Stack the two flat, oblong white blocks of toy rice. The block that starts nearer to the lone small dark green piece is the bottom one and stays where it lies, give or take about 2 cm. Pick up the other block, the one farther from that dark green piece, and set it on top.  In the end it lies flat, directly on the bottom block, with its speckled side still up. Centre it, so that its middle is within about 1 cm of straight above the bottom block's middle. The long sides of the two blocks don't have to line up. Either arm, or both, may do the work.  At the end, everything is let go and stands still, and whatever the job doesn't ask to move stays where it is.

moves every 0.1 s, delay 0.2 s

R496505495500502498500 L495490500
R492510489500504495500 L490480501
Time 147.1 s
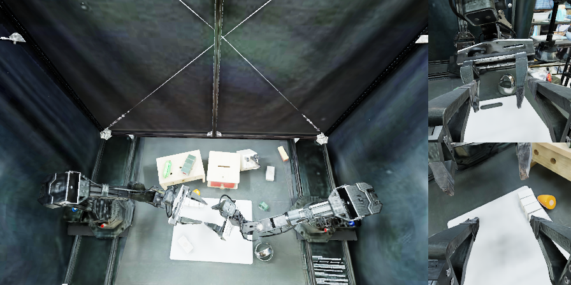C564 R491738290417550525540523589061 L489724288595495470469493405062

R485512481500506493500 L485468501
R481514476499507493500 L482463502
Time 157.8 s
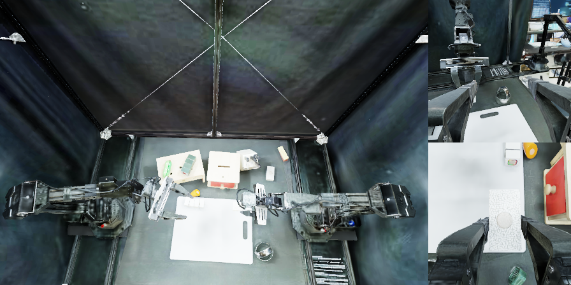C564 R527740299437578504504498600035 L477699289595495470469494405062

R529504516497496502490
R531506518497498501490
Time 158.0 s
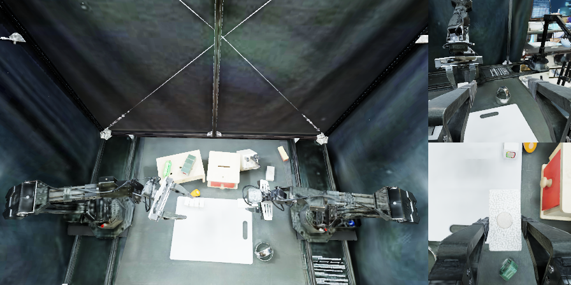C564 R532740302437578501498498600035 L477699289595495470469494405062

R525506515497499501490
R525507515497501501490
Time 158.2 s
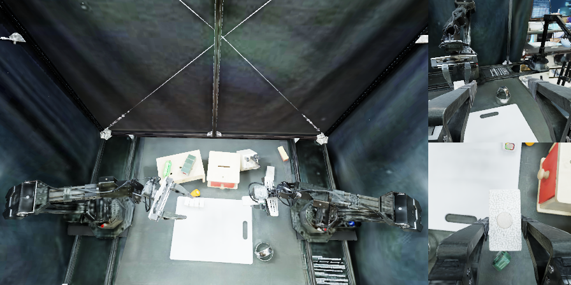C564 R538742305437578498495498600035 L477699289595495470469494405062

R528510516497502501490
R531511519497502501490
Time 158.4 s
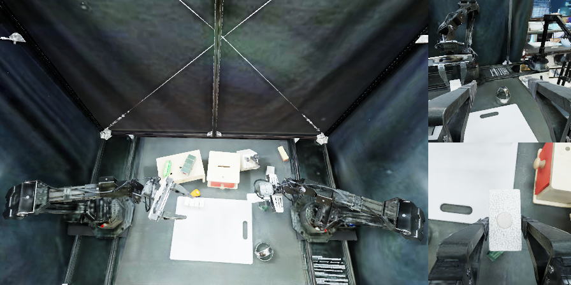C564 R544743309437578497493498600035 L477699289595495470469494405062

R519508513497502501490
R519509512497503501490
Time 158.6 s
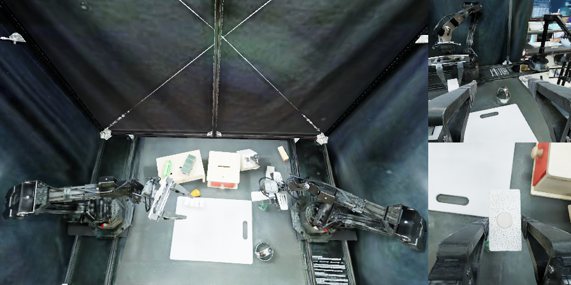C564 R548745311438578497493498600035 L477699289595495470469494405062

R523512512
R528515518498502501490
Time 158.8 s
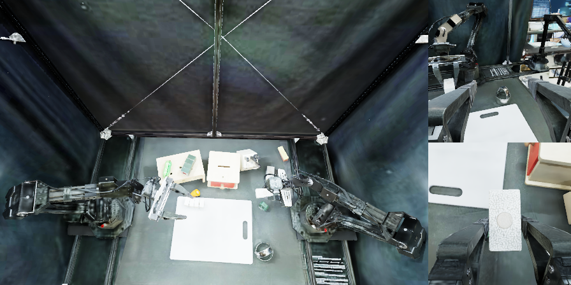C564 R553746314438578497494499600035 L477699289595495470469494405062

R529515520498503501490
R529517518497502502490
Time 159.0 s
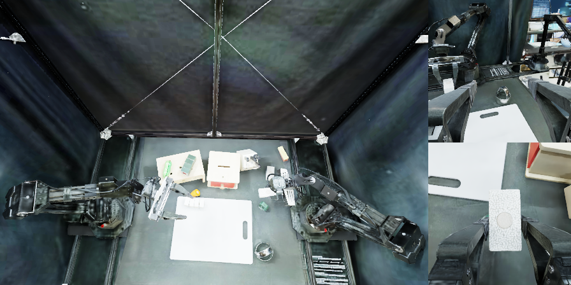C564 R557749316438578497493498600035 L477699289595495470469494405062

R530518518496502501490
R518512511496503502490
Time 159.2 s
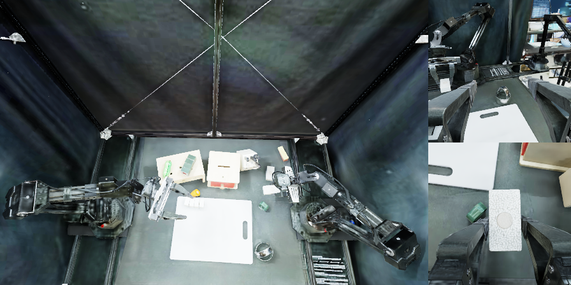C564 R563752320438578498493497600035 L477699289595495470469494405062

R515510509497502502490
R514510508497500502490
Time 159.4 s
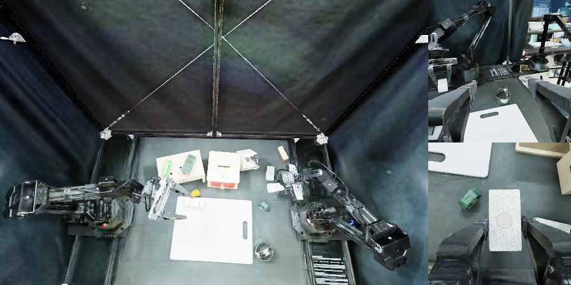C564 R569755323438579498494498600035 L477699289595495470469494405062

R517510511497502501490
R514509510497502501490
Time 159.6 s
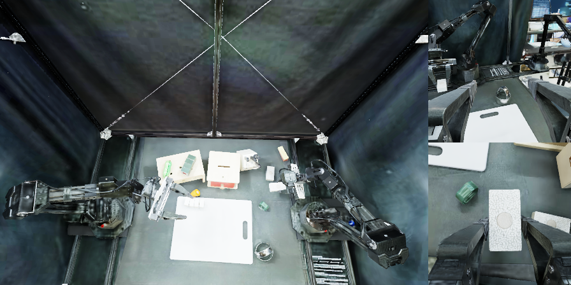C564 R571756324438579497493498600035 L477699289595495470469494405062

R510507507
R508506506
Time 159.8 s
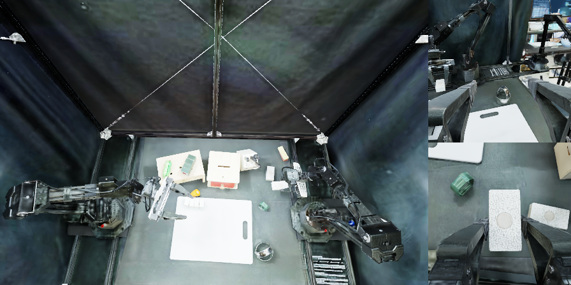C564 R575758326438579497494499600035 L477699289595495470469494405062

R506504506
R506504506
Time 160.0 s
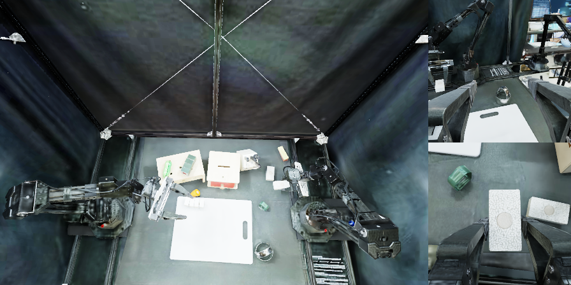C564 R577760327439579496493500600035 L477699289595495470469494405062

R505503506
R505502507
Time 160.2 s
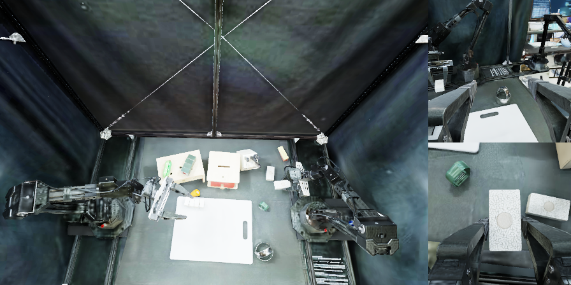C564 R578761328439579496493500600035 L477699289595495470469494405062

R505502506
R503501506
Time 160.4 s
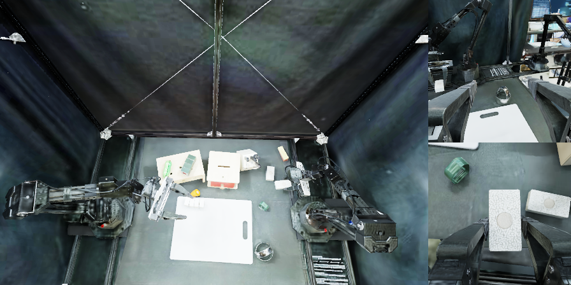C564 R580762328439579495493501600035 L477699289595495470469494405062

R501500505
R499498505
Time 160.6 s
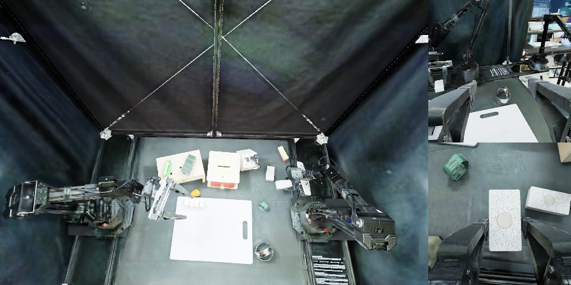C564 R580762328439579495494501600035 L477699289595495470469494405062

R499498504
R499498504
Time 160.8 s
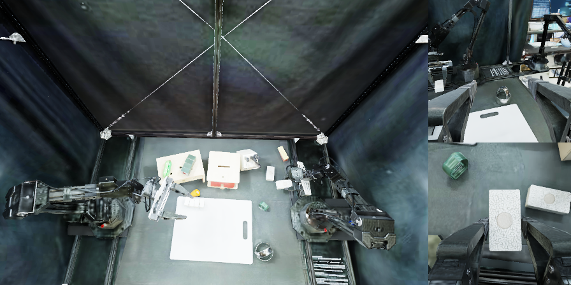C564 R581762328439579495494501600035 L477699289595495470469494405062

R499498504
R498498504
R498498504
R498498504
R498498504
R499498504
R499498504
R498498504
R498498504
R492499515
R485500525
R479501534
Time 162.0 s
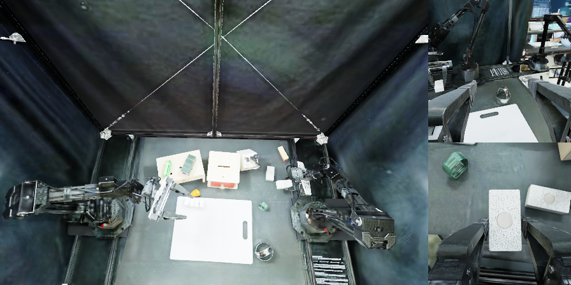C564 R581762329439579495494501600035 L477699289595495470469494405062

R476502538
R477503537
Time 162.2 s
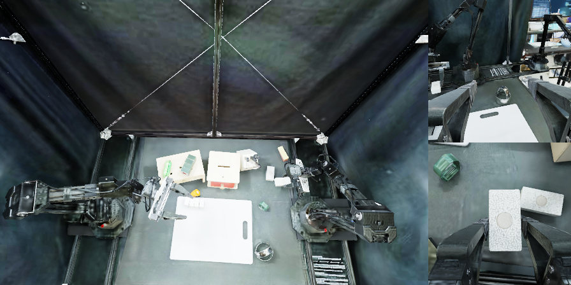C564 R579763333439579495493501600035 L477699289595495470469494405062

R484501526
R488506519
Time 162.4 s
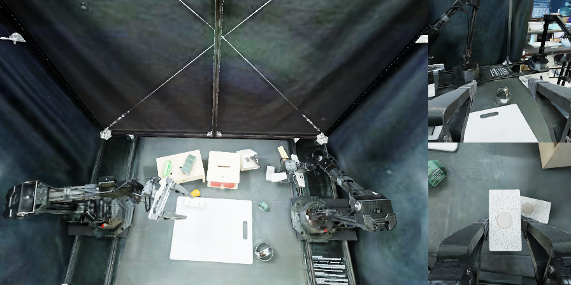C564 R575764339439579495493501600035 L477699289595495470469494405062

R489510516
R489511515
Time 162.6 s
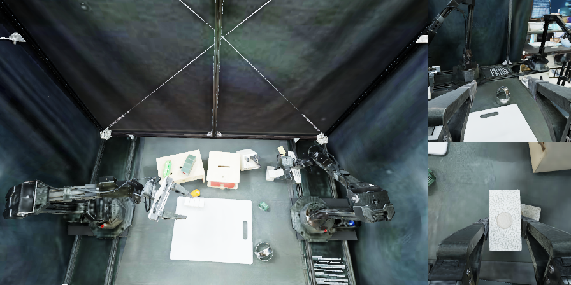C564 R573765343439579495493502600035 L477699289595495470469494405062

R490510514
R492507512
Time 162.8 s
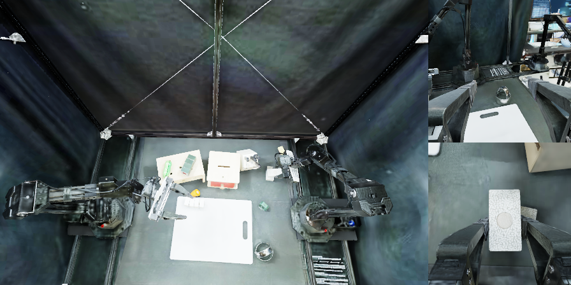C564 R571768345439579494494502600035 L477699289595495470469494405062

R494505509
R495505506
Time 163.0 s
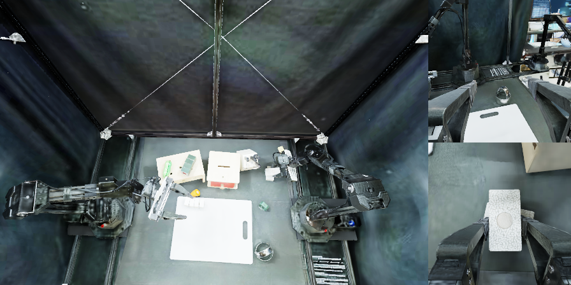C564 R570769346439579494494502600035 L477699289595495470469494405062

R496505505
R496506504
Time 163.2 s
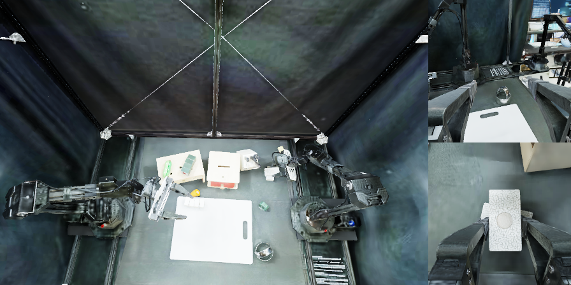C564 R570771347439579495494502600035 L477699289595495470469494405062

R497507503
R497505502
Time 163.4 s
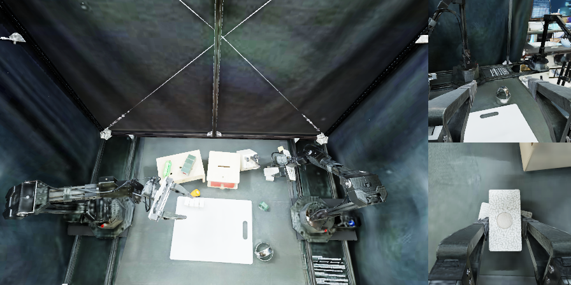C564 R570772348438579495494502600035 L477699289595495470469494405062

R497503500
R498502500
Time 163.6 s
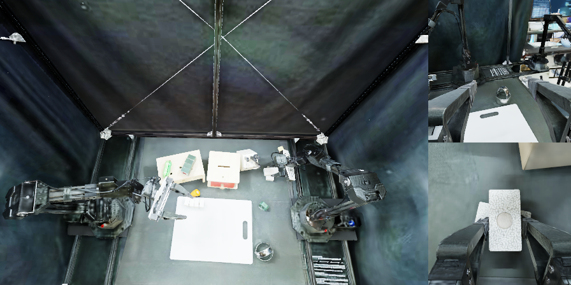C564 R570773348438579495494501600035 L477699289595495470469494405062

R498501499
R498502499
